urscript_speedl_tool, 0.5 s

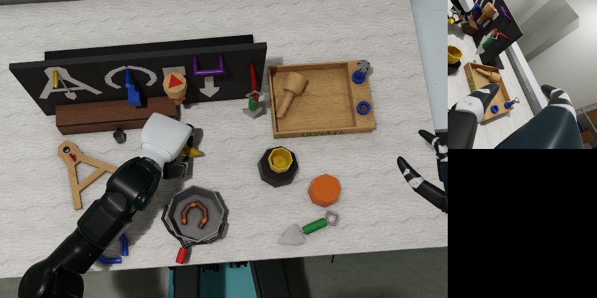R 326 973 314, -68 14 72, 37 -78 50, 56, tips -5 54 202, 1 123 199, -12 80 139, -35 88 135, -57 99 133. L -74 1169 364, 28 96 -6, 23 -1 97, 19, tips -15 88 186, -7 160 172, 5 111 123, 28 117 119, 51 127 115. Camera 1231, 0 95 30, 100 0 0

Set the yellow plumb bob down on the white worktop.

speedl(in_tool([0.000, 0.000, 0.000, 0.00, 0.00, 0.00]), a=5) # right
rq_move(89) # right
set_thumb([0.000, 0.000, 0.000]) # right
set_index([0.000, 0.000, 0.000]) # right
set_middle([0.000, 0.000, 0.000]) # right
set_ring([0.000, 0.000, 0.000]) # right
set_little([0.000, 0.000, 0.000]) # right
speedl(in_tool([0.018, 0.002, 0.048, 0.03, -0.01, -0.04]), a=5) # left
rq_move(255) # left
set_thumb([0.000, 0.000, 0.000]) # left
set_index([0.000, 0.000, 0.000]) # left
set_middle([0.000, 0.000, 0.000]) # left
set_ring([0.000, 0.000, 0.000]) # left
set_little([0.000, 0.000, 0.000]) # left
